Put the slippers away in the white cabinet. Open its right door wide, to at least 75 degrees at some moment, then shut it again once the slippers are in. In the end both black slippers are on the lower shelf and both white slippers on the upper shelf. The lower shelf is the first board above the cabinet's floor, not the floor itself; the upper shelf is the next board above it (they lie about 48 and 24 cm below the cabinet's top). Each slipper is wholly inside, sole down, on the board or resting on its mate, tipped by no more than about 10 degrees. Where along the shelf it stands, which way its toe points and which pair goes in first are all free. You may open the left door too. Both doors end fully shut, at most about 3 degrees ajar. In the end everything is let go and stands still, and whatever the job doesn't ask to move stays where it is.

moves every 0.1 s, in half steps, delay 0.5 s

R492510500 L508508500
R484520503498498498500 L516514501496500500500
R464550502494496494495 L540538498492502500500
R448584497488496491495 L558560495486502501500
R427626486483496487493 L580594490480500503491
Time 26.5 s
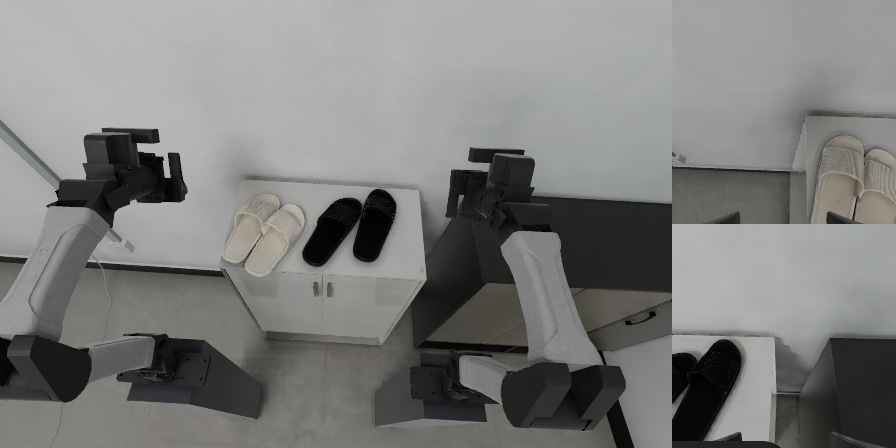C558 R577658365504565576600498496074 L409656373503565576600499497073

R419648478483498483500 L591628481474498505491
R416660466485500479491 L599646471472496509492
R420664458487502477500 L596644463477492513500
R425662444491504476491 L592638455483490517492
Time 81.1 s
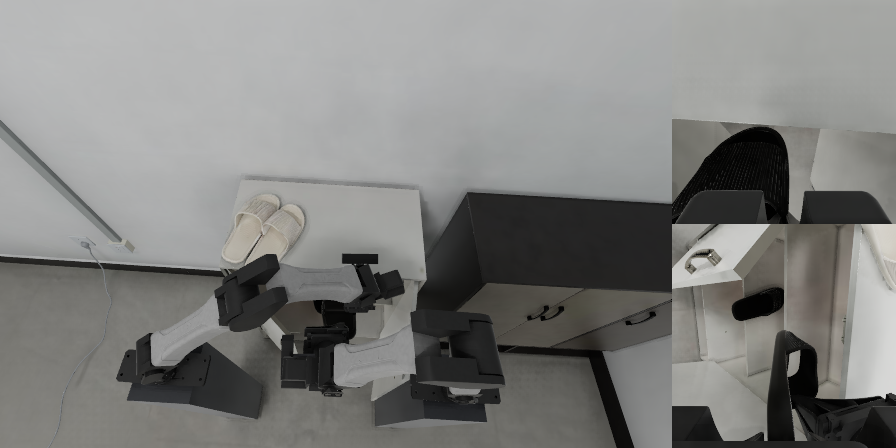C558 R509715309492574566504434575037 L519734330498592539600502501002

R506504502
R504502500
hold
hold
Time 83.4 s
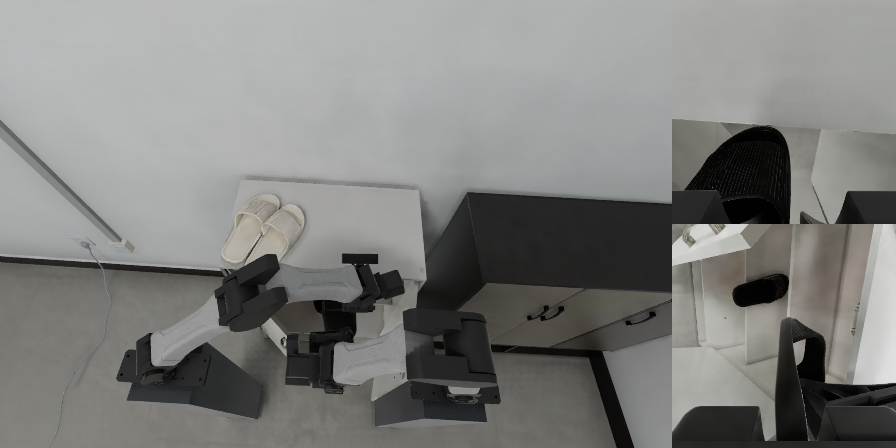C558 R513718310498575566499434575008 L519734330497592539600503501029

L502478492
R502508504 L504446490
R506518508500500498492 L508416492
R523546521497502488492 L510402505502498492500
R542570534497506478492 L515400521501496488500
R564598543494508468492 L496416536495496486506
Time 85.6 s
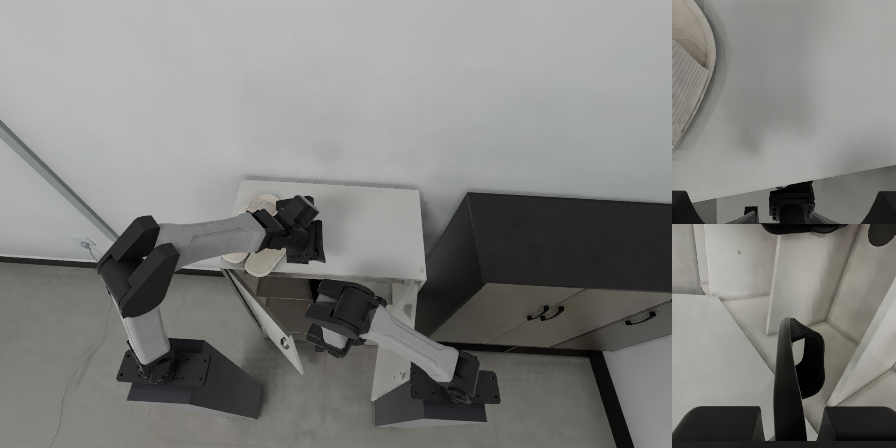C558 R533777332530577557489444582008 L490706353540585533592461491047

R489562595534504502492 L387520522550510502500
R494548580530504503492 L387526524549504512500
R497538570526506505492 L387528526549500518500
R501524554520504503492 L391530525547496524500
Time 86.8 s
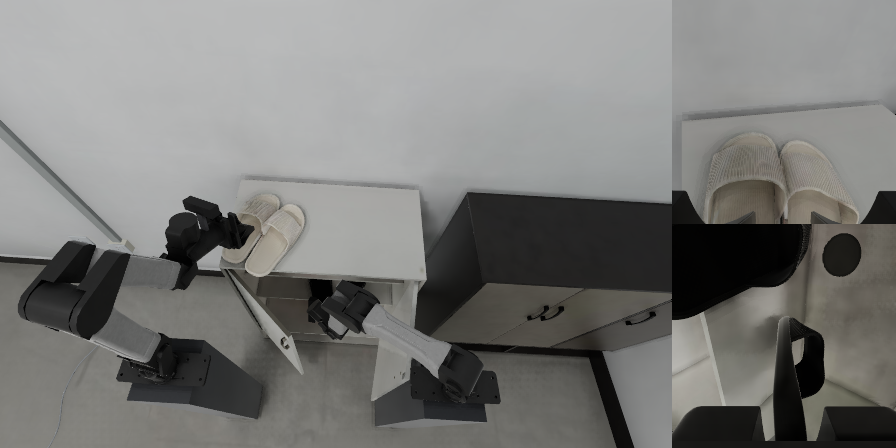C558 R525810365523558578503419559008 L442701376550530581587478455047

R503510526508502508492 L471532487494492508500
R505508522506502506492 L477526485494492504500
R503508520506502506492 L477526485494492504500
R499506514504500506492 L477526485492492502500
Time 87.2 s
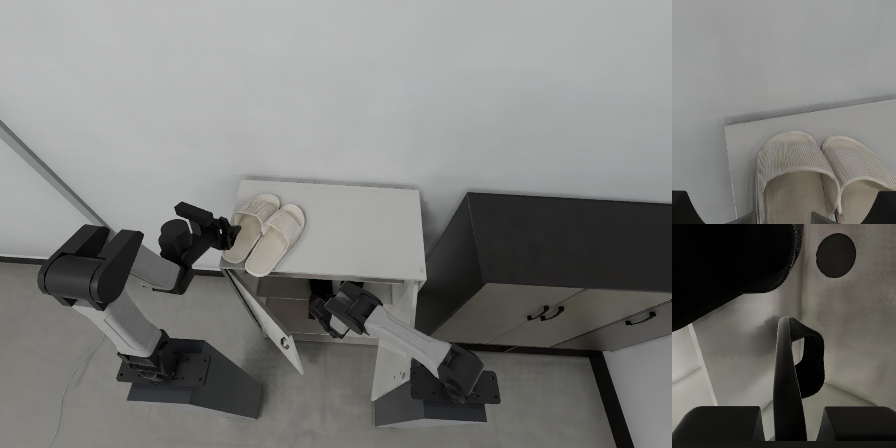C558 R525812368522555580506417555008 L432707380541527587591492459047

R496504510 L479528483492492502500
R496502508 L483524487494494502500
R496502508 L490514493
R496502508 L494504498
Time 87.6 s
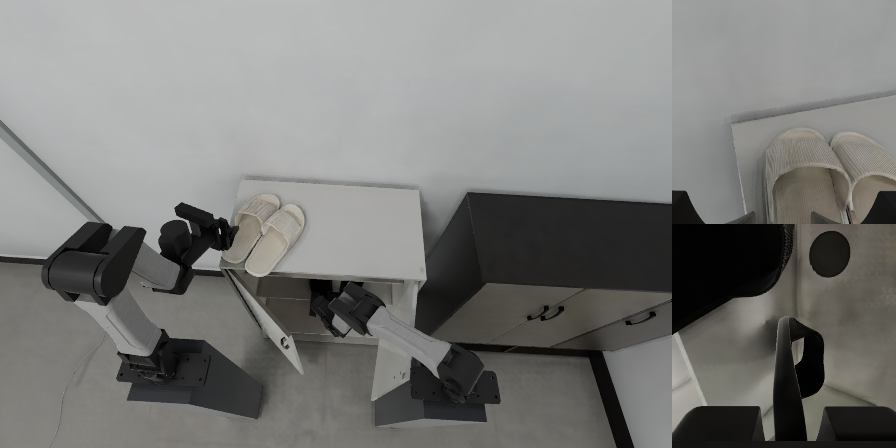C558 R526814371522553582509415552008 L430708381540528587591495460047

R496502508
R498502506
hold
hold
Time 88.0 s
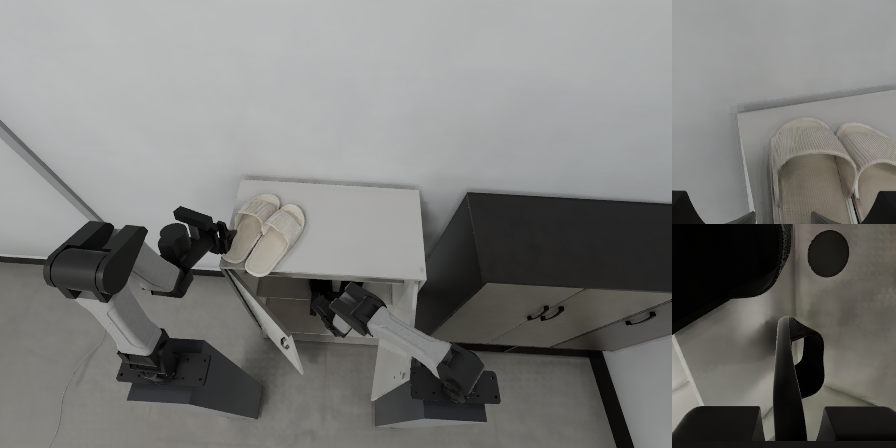C558 R526814372521552582509415552008 L428711379537531588593495463047

hold
hold
hold
hold
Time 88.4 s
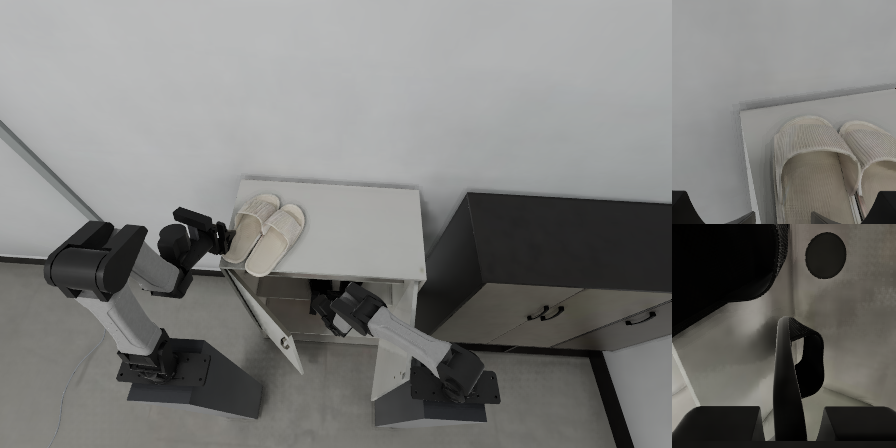C558 R525814373521552583511415551008 L427711379536531588593495463047

R498502498498500500514 L504500510
R498508496496500500507 L507502518500498500500
R498514490492502500519 L514508541
R499522484488500503507 L523508563502496500500
R499528480486500507521 L528506571
R497532476484500507512 L531508563
R495536474482500509523 L524510549
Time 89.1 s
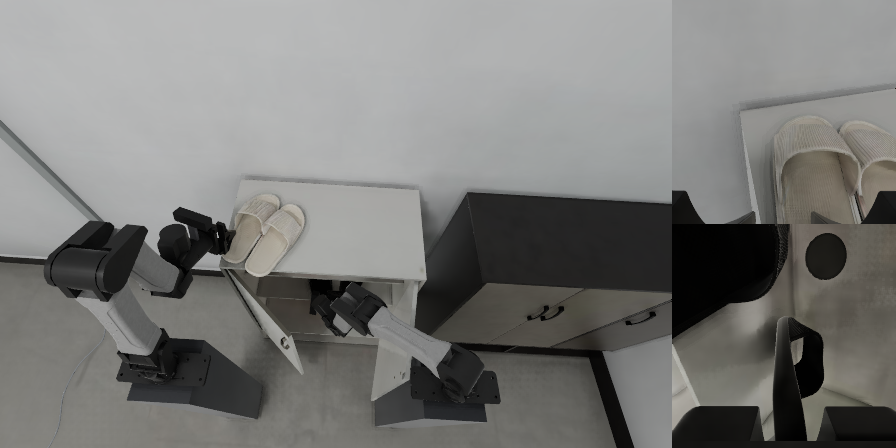C558 R525815373520552583511415551015 L427711379536531588593495463047

R491534474481502511516 L522506539
R489532473481500511521 L519498525
R489530473481500513511 L519492519
R485528473483500513506 L517490515
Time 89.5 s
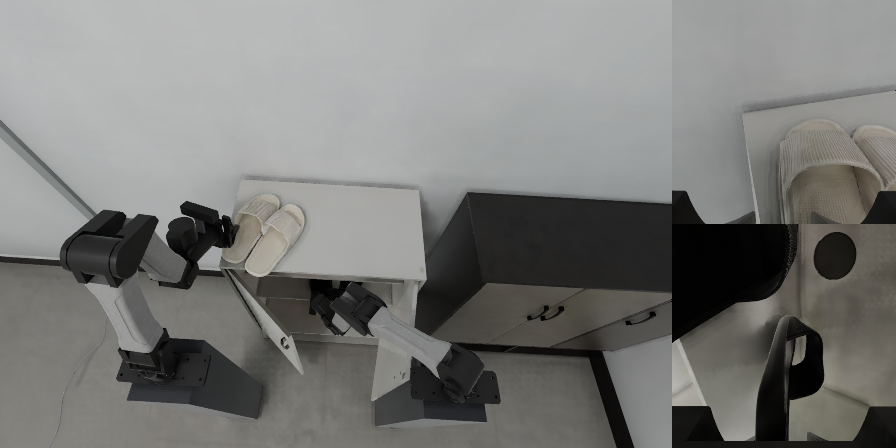C558 R525816372521556580510417555040 L428714387534532589594497465047

R485528471485500511500 L517490515
R483526471487502511500 L517490515
R483524473487502511500 L519490515
R484522463488500509500 L515492511502500496483
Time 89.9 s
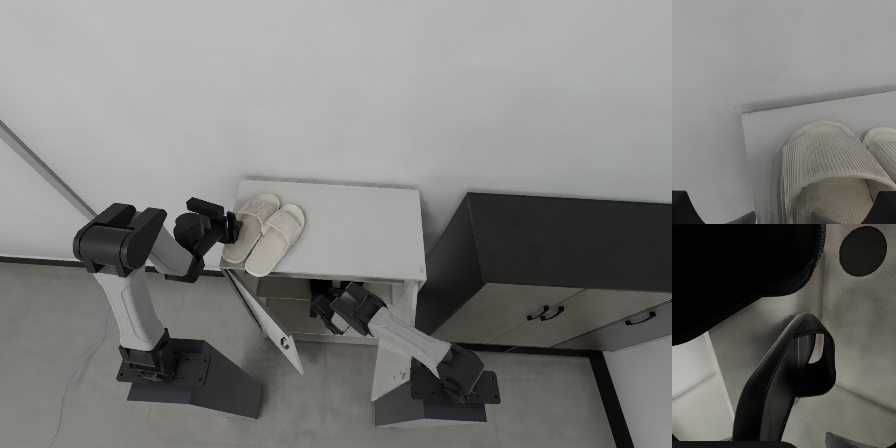C558 R526820369521563575511422562071 L429717390533533589594497466047

R486520453488500507500 L508496506500500498483
R481512433490498504500 L502500502500500498463
R482506415492500502500 L500502500500500500477
R482498423494500502500 L500502500498500500484
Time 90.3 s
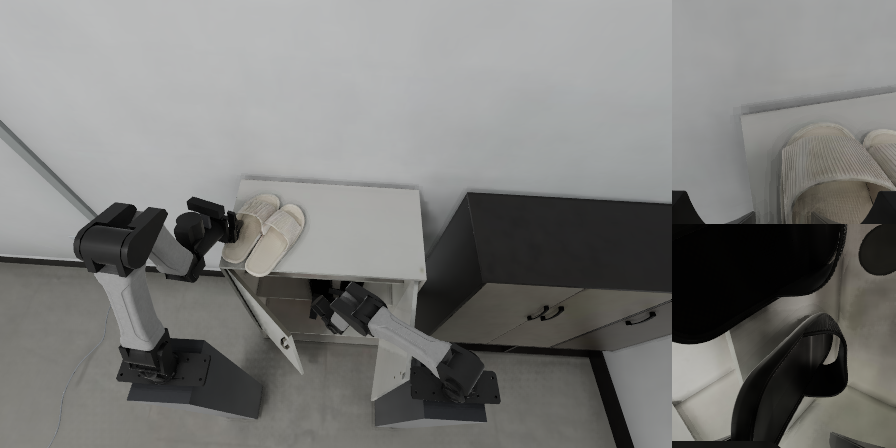C558 R525823367520568570514427567074 L430717391533532589594497466047

R473484447498502506500
R471476479502504508500
R468472498504504508500
R468472506504504508500 L502492498
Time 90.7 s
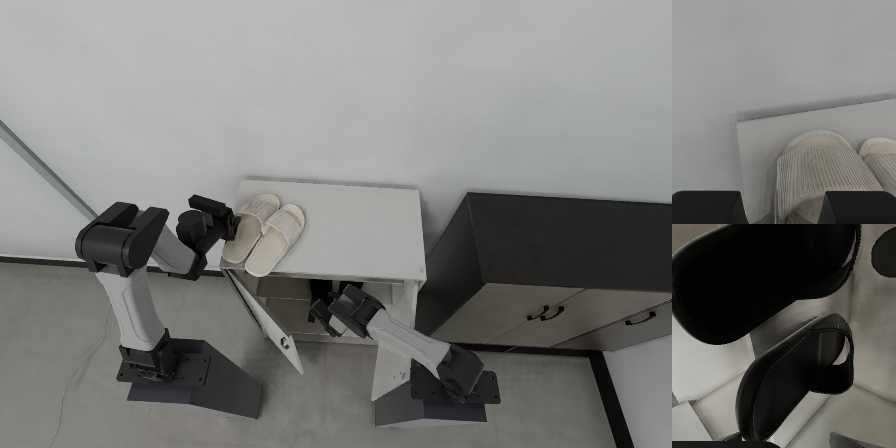C558 R524826359519572567514430571074 L431716392533531589594496467003

R470476503502502506500 L502484498
R474478501 L500464498
R476480499 L500446498
R478484501 L500440502506500500498
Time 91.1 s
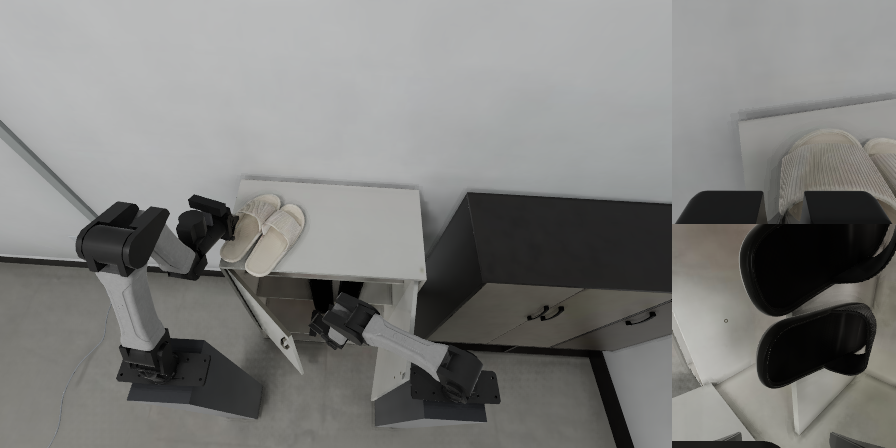C558 R525827351519573566513432572074 L431716393533531589594496467002

R484488503 L502436508512500497498
R496494500 L502448508512500497498
R504500498 L502460506510500498498
R506504496 L502468506508500498498
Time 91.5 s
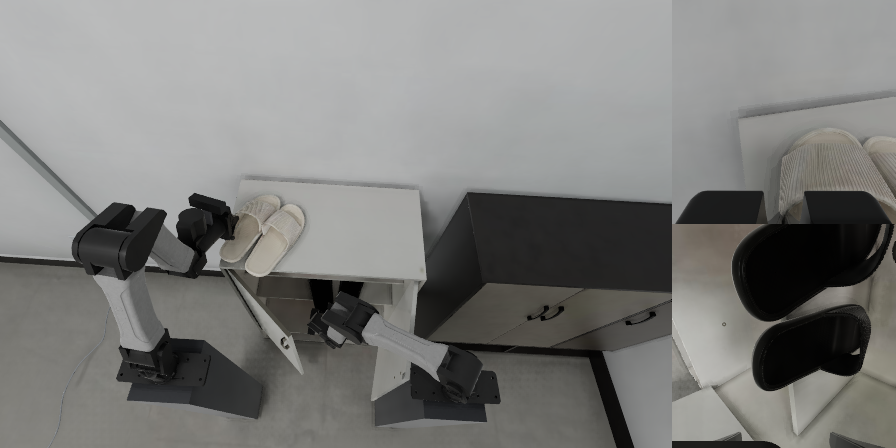C558 R524826352519573566515432571074 L431716392533535588594495467002

R506504496 L502470506508500498498
R504502498 L502468506508500498498
R504502498 L502468506508500498498
R504502498 L502474506506500500498
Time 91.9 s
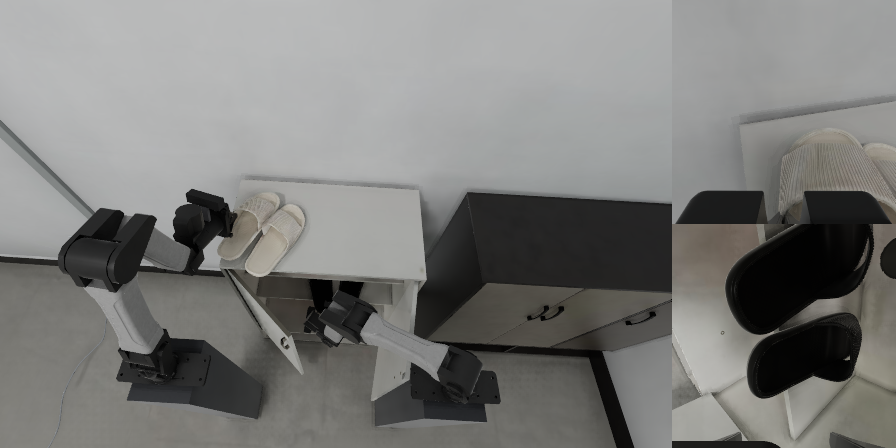C558 R521824353517573567516431571074 L431711392533534588594495467002

L500486502
L500496500
hold
hold
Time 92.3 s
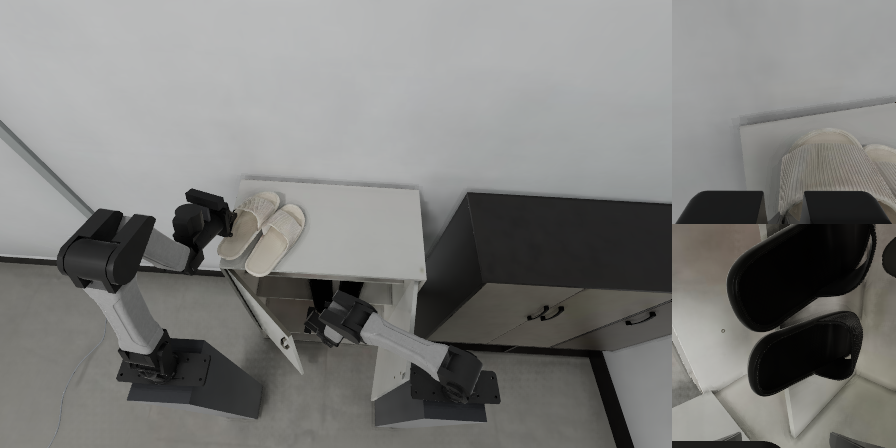C558 R521824352518573566516431571074 L431710392533534588594495467002

R506496494500500496500 L500490500
R511490487498498492500 L500482500
R527468473495498480500 L500460504
R532448464493496472500 L500446506
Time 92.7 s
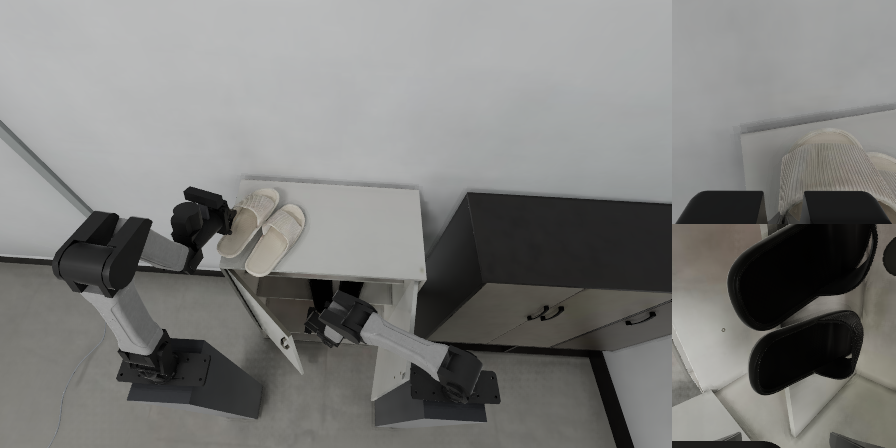C558 R521824352518573566516431571074 L431708392533532589594496467002

R538416454490494464493 L508444506506502498498
R539396448490492460493 L516450503506504498498
R543380444490490460495 L524470495500506498498
R543374442492488462500 L529480489496508498498
R535366440492488464493 L535478486496510498498
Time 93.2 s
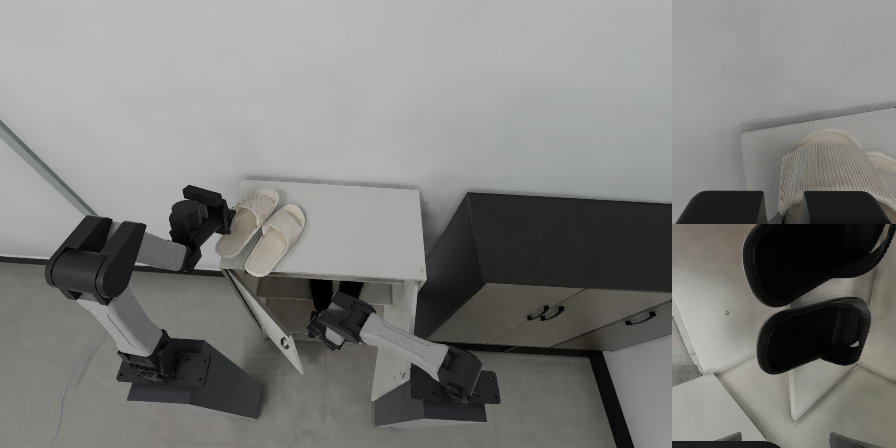C558 R527822347524573564509433574074 L431705391533534588594495467002

R523364443495488470500 L541472486498510498498
R496360450497488482493 L553466481498514498498
R474358455500488492500 L563464475496514498498
R454362458504490502494 L576458462492518498498
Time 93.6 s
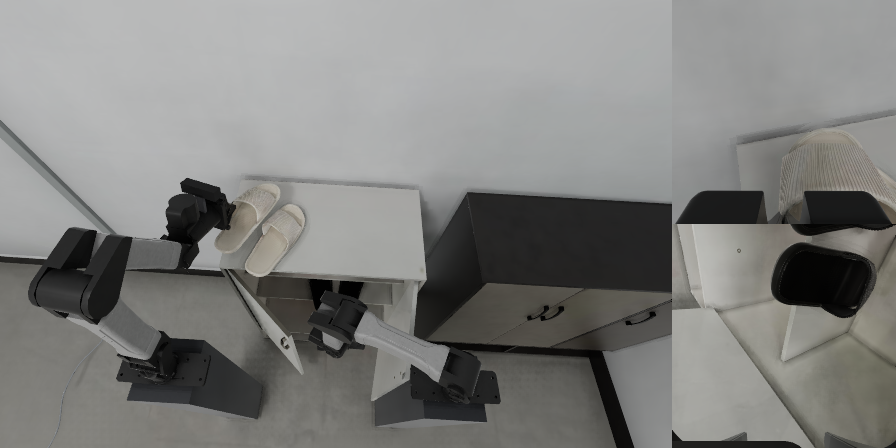C558 R537805336539571559487441580062 L433699390535534587593495465002

R446368459504490510500 L586452454492520498498
R446378459505494518500 L599442437492524498498
R448382459505496520500 L606438425490526500498
R450388456503498526500 L608436411488526501498
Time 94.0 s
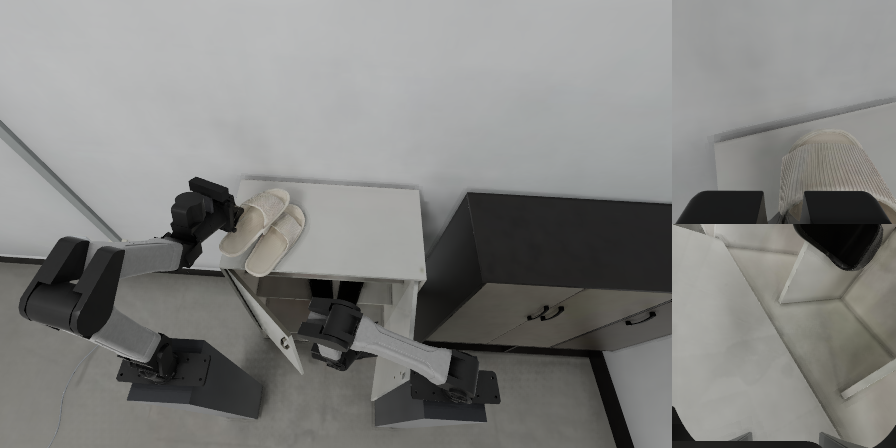C558 R542780326549565559467452581054 L441696386541538583591494458002

R446394457504498532500 L603436405488524503498
R448396455502500536500 L591446399486522505498
R450398454500500538500 L583456396482518507498
R454398452498500542500 L566482409478508509498
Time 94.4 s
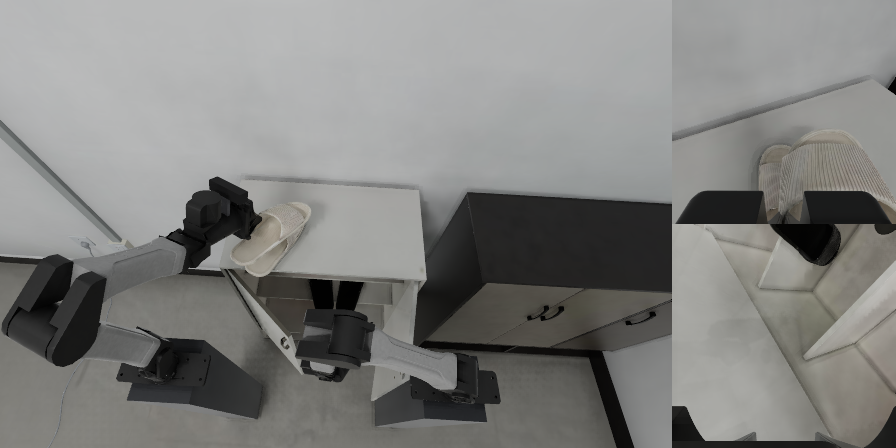C558 R535755319543563565459449576049 L457690374553546572583490445002

R456400452498500544500 L552502419477500513498
R462400452496500544500 L533536440473488521498
R466402452494500546500 L524568453469480530498
R474414457494500544500 L506612468466466542498
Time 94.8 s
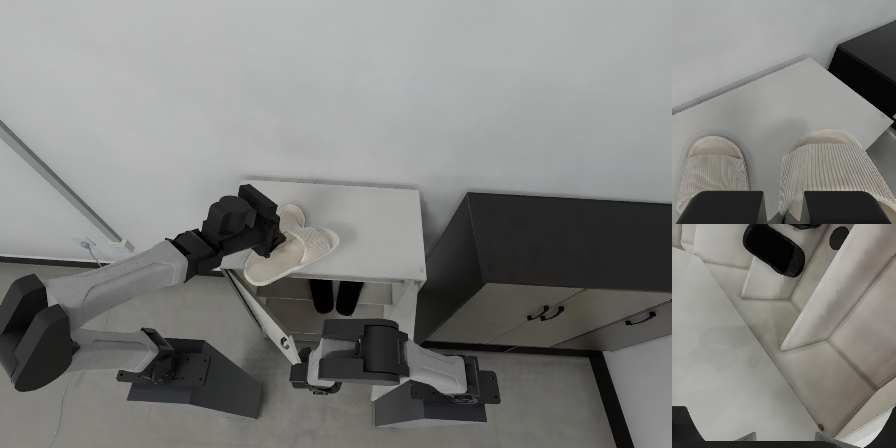C558 R526735313530566569463441572049 L474682354563556555571487431002

R480428461492500540500 L493638476466458550498
R491452470493500526500 L481648489473448551498
R497470478493502516500 L474648499480442551498
R501490488494502508500 L482634507490432543498
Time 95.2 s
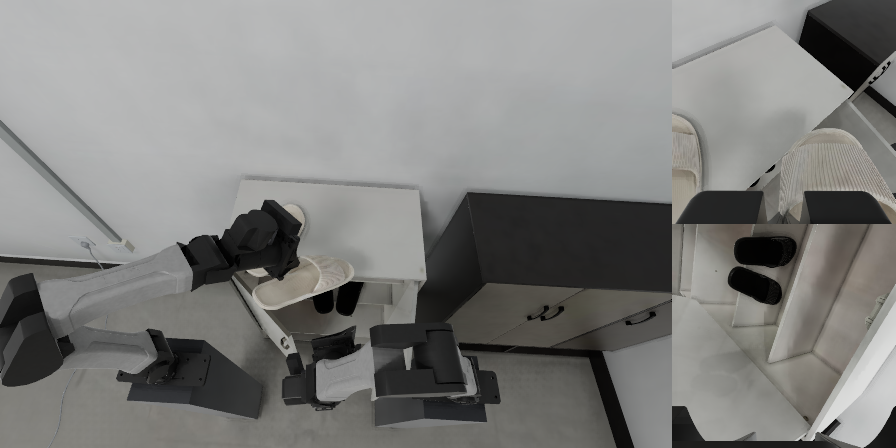C558 R518716306511570570476433570049 L483682337559568543569484429002

R502498492494502504500 L495624512500426534498
R502500494 L525604511509420518498
R504502494 L546594508514416507498
R502502494 L562574499516420495498
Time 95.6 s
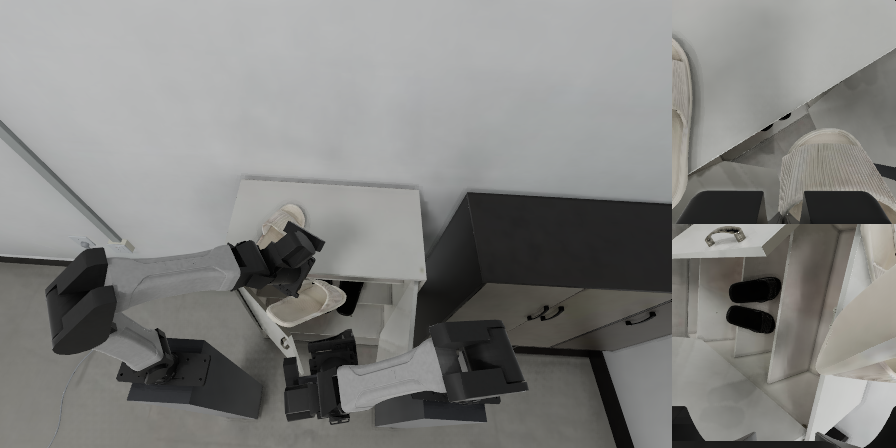C558 R514704301494572569488431571049 L481703331530589535583494445002

R502502494 L568562493517426487498
R502502494 L556546491515442487498
R502502496 L544538492513454489498
L518532497508470496498
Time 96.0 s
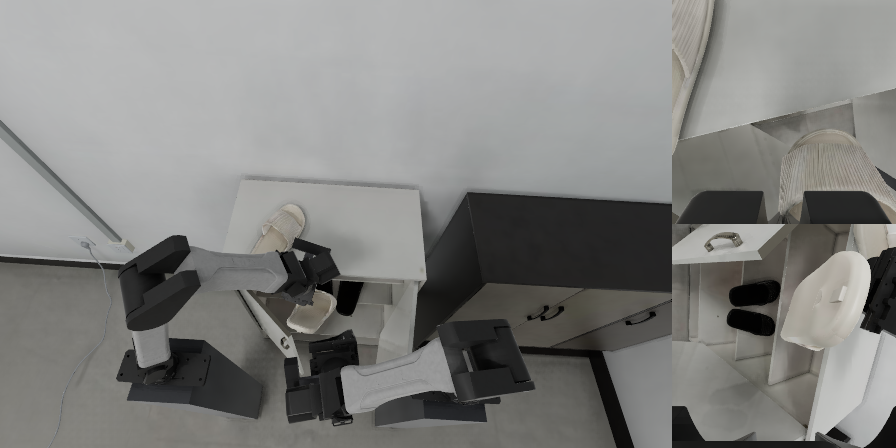C558 R514703300493572569490430571049 L482721330500593537597509476002

L500528504504480500498
L488528505502488506498
L486528505502494508498
L486528505500496508498
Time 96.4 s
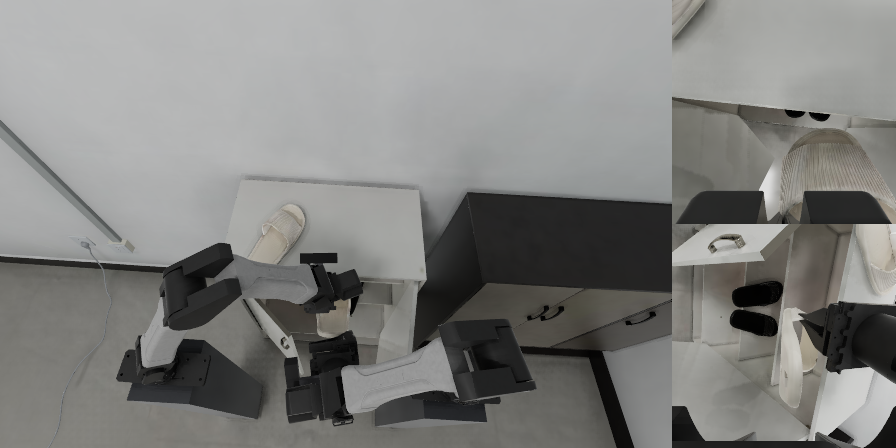C558 R514703300493573568491432572049 L494727328494590543600503508002

L486528505500498508498
L488524503500498508498
L492514502
L498506504
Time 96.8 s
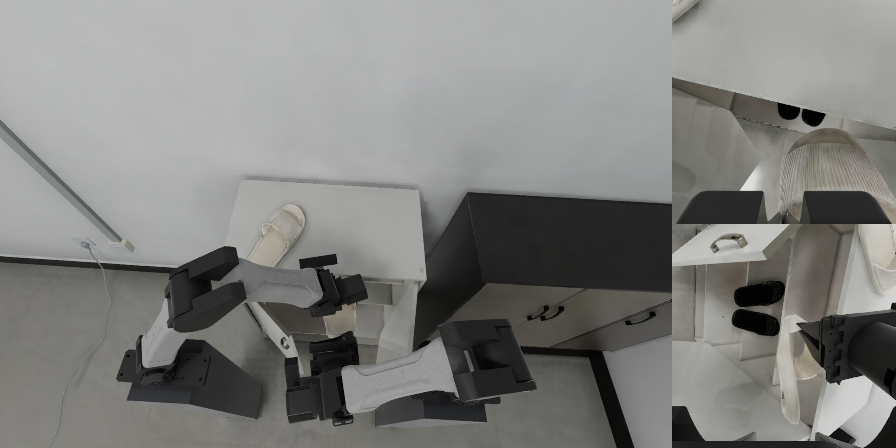C558 R514703299493574567491432573049 L497728328493589544598499518002

hold
hold
hold
hold
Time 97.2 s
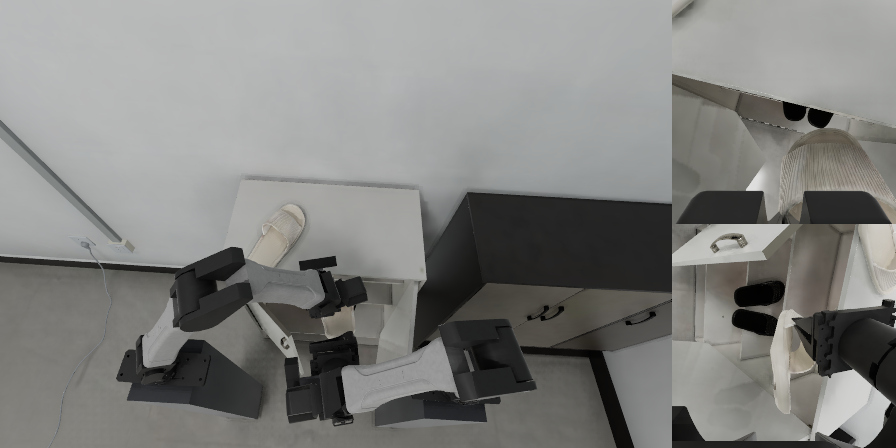C558 R514703299493574567491432573049 L495731328490589544598502519002

hold
R498504504
R498512508502500498500
R497526518504498496500
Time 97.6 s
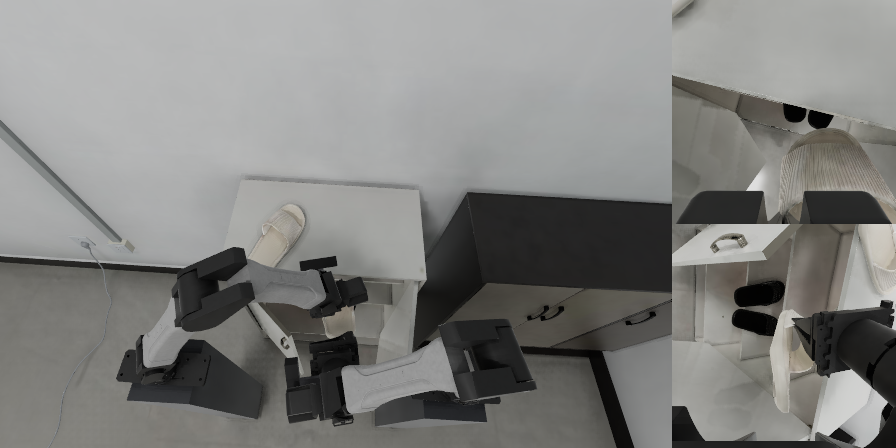C558 R514703299493574567491432573049 L495731328490589545598502519002

R495542530506498494500
R500554544507496488492
R507560558509496484493
R511554560509496482493
R511546556507496482500
R512534543507496484500
R514526535505496484500
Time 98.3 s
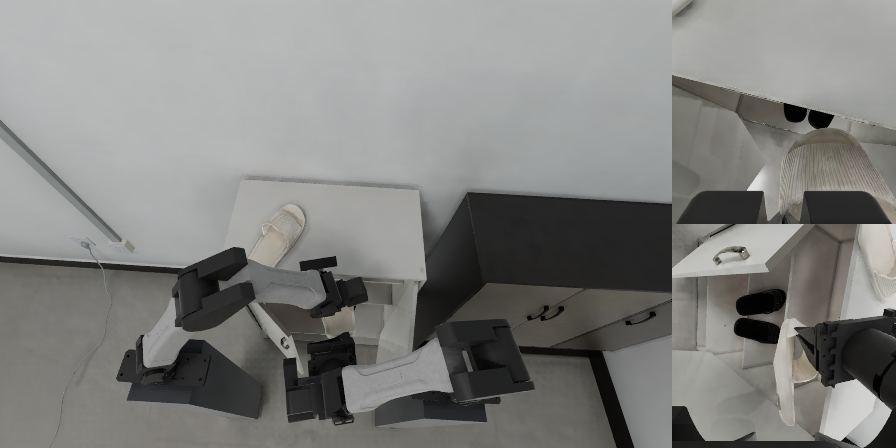C558 R511707300489574567493432573047 L495731328490589545598502519002

R513518523505498486500
R511514519503500488500
R511512515504500490500
R509510516504500492500
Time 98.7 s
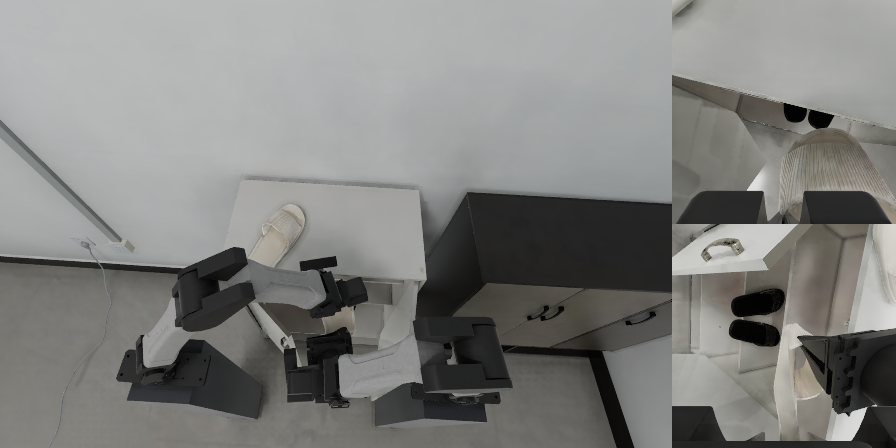C558 R511715307490573568492431572036 L495731328490589545598502519002

R509512516504500492500
R511512515504500492500
R511508511504500492493
R506504508504500494493
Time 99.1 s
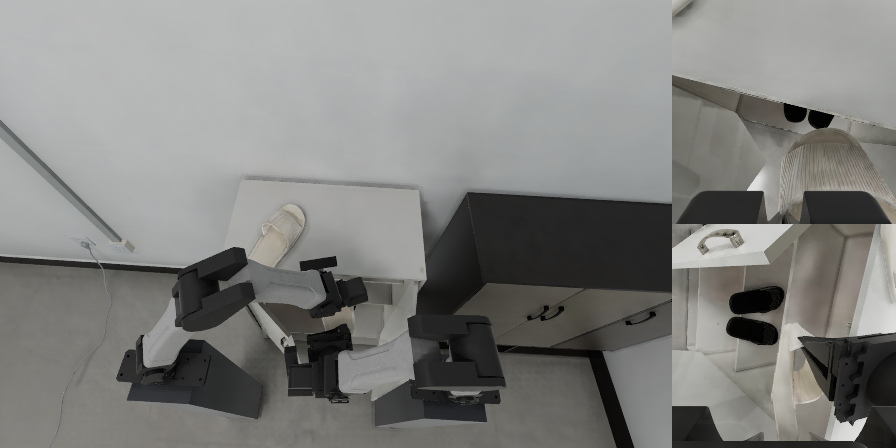C558 R511716309491573568489431572037 L495731328490589545598502519002

hold
hold
hold
hold
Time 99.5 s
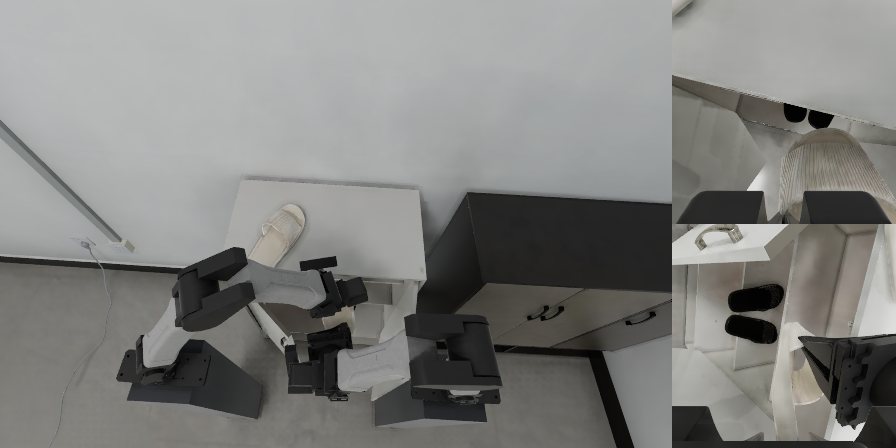C558 R512717310492572569488431571034 L495731328490589545598502519002

hold
R496500498498500502469
R498500498498500502469
R498500500500500502485
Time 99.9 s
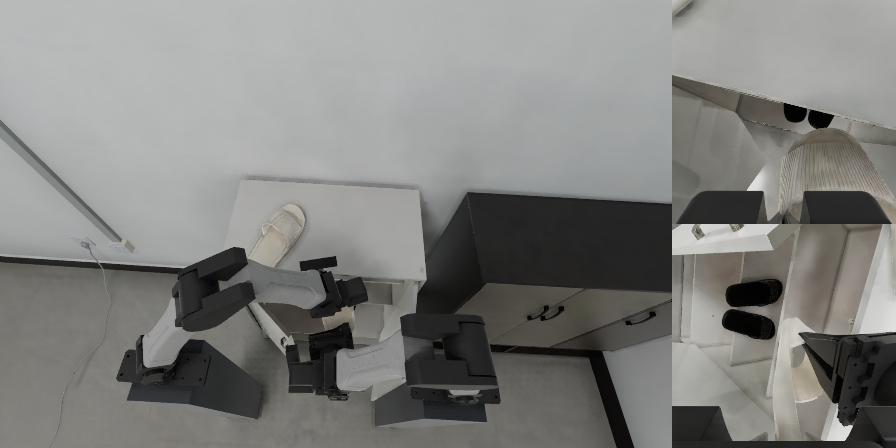C558 R513718311494571570486430570030 L495731328490589545598502519002

R498498500500500502490
R498498500500500502490
R498498500500500500490
hold
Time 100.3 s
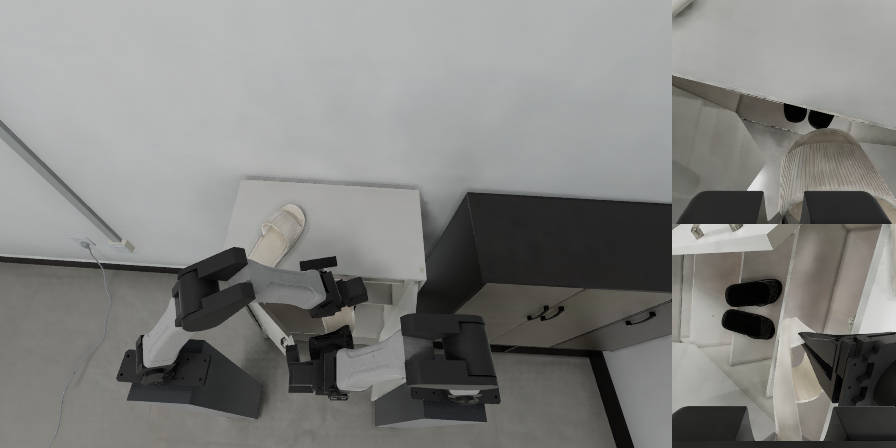C558 R513718311494572570486430570013 L495731328490589545598502519002

hold
hold
hold
L498500498498500500526
L498500498498500500526
L500500498498500500521
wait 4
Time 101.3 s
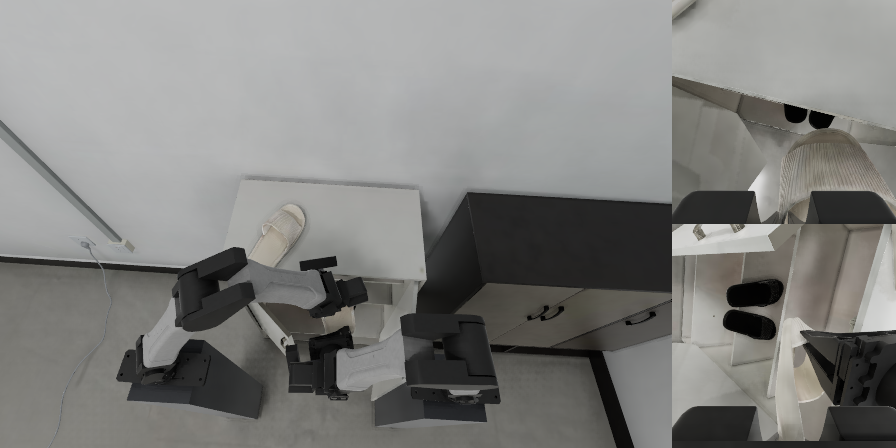C558 R512718311494572569486431571010 L495731328489589545598502519018

L502488496
L502478490
R500506506 L505448488
R503514512 L509418488
R509532526504502498490 L518404497504500490500
R522550537508502492490 L524396509505502484500
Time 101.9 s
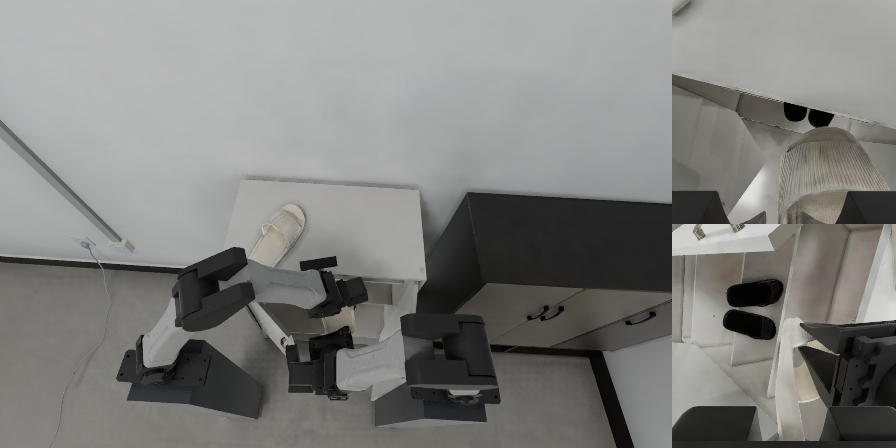C558 R512718311494572569486431571010 L495731328489589544598502519029

R543568550513502483490 L513410527503504478507
R561574561517502479490 L498428540501508478507
R567568567521502477490 L479446553499514474512
R567558567523502477490 L463464562501520472507
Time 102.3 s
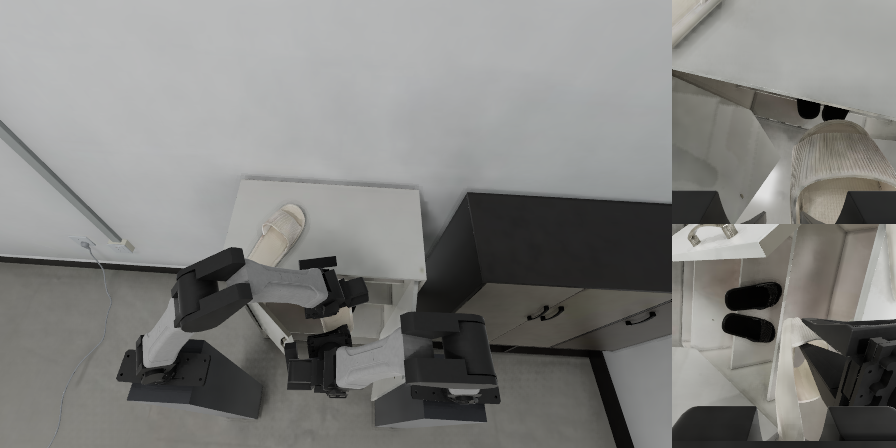C558 R511718312492572569489430571010 L492727326483589542598509519029

R559546567525502477490 L453476556505528474509
R555540565525502477490 L450482549509536474500
R543534568525500479490 L450482541515540475500
R535530568523500479490 L446482539519540479500
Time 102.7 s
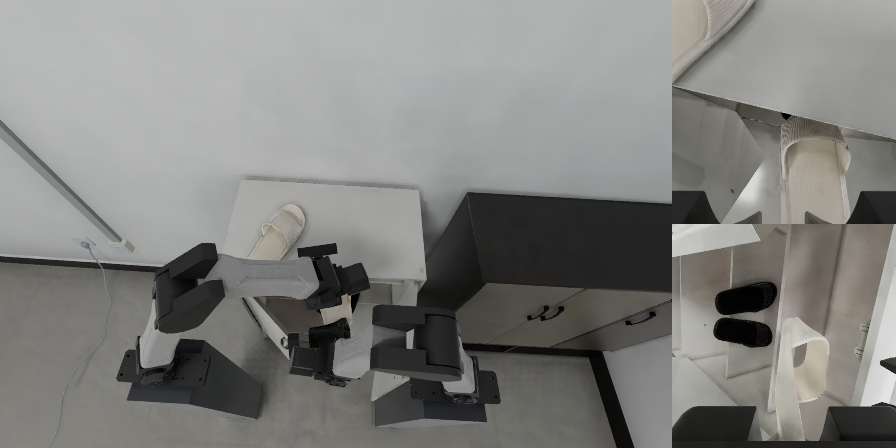C558 R512730320494568573493427568010 L496715330495590544598497517037

R524528573523498479490 L444484535525540481500
R508528578521498483490 L442484533529538483500
R492530584519496489490 L437486525535536488500
R488534589518494493490 L435486523540534490500
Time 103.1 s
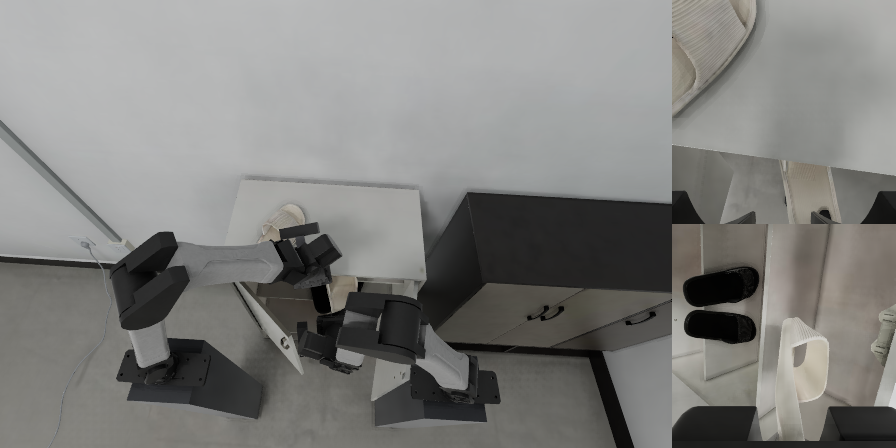C558 R516739332497559581494419559010 L492711342518586548597476508047

R492540580514490493490 L429488522544532496500
R493546568506486492490 L423490522546530500500
R493544552502482490490 L417496518546524508500
R488540545502480494490 L413500516547520512500
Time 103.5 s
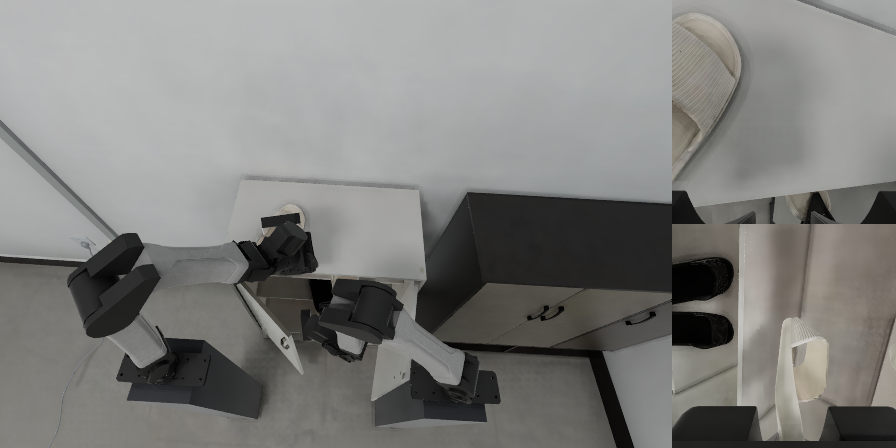C558 R517746346499549587496413548010 L486708351539573557591460488047

R486534537502480496490 L409506519547514518500
R487534531500480496490 L403512523545508522500
R489530527500482496490 L401522527539502526500
R489528523500482498490 L401538529532498532500
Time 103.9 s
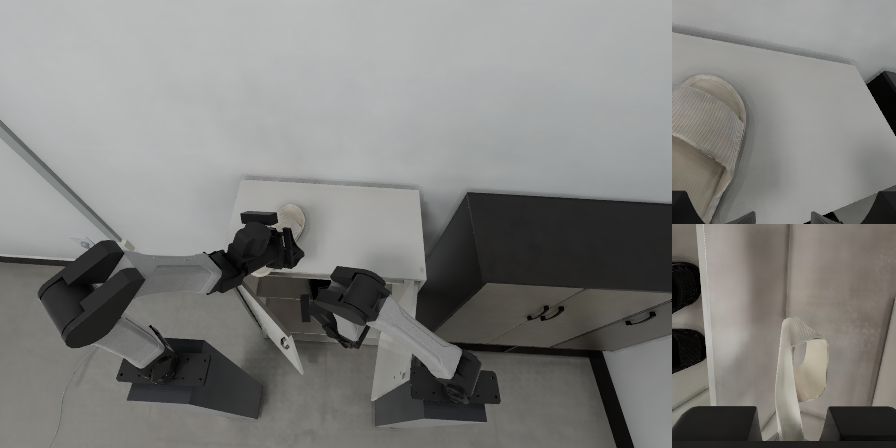C558 R516752360498540592498408540010 L477705358552553567585459467047

R489526521502482498490 L407554527522496535500
R489526519502482498490 L417554528516494533500
R491524514500484498490 L439544519509494526500
R493520510500486498490 L456534510505496520500
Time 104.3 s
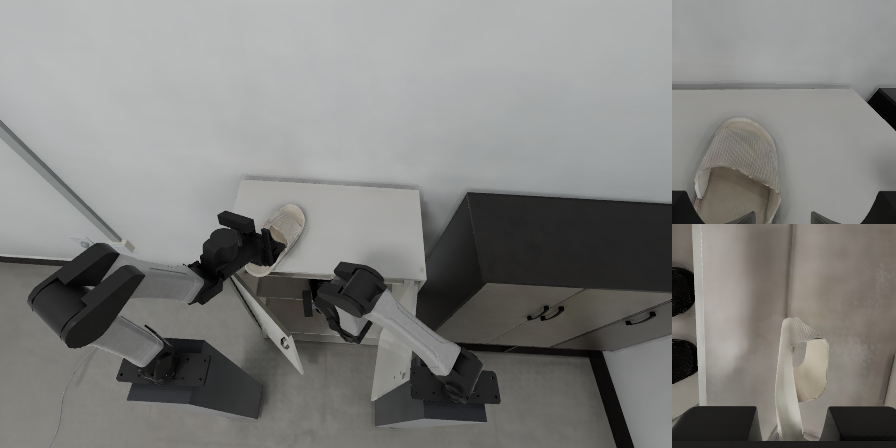C558 R515757367492537592496407537010 L464702365554534577584472454047

R492512504500488500490 L474518501505498512500
R492508500500490500490 L482508497502500508500
R492504496500492500490 L488504495
R494504496500494500490 L488504495
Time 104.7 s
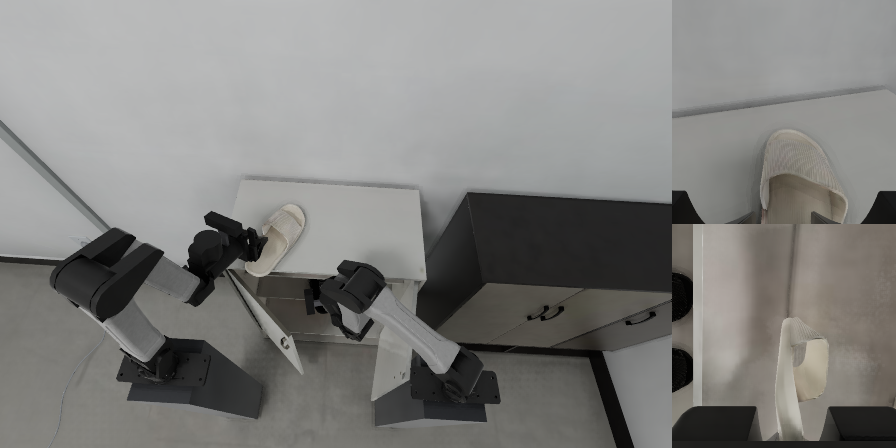C558 R514761372487536592494407535010 L451708372546530584589489455047

R496504496 L488504495
R496504496 L488504495
R498504496 L490504493
R498504496 L494504492
